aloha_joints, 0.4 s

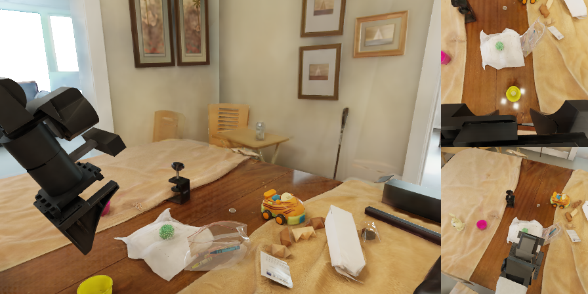R joints 6 81 71 -53 0 0, 299 31 144, 44 5 -90, 11 -99 0, 72. Camera 202 -449 424, 63 72 -28, 75 -66 0
[0.104, 1.420, 1.232, -0.925, -0.001, -0.004, 0.97]

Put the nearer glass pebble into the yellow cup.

done
